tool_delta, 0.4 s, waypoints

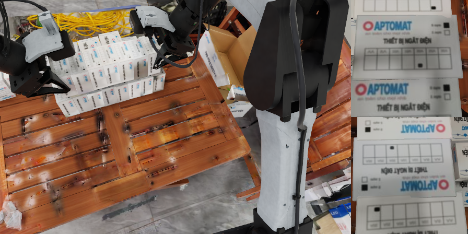R 2 449 391, -52 83 -21, -39 -2 92, 51. L -189 446 309, 53 82 22, 38 0 -92, 51. Camera 568, 10 88 46, 99 -12 0

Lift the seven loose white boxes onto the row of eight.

R530496522504515497494 L530509513493516504493
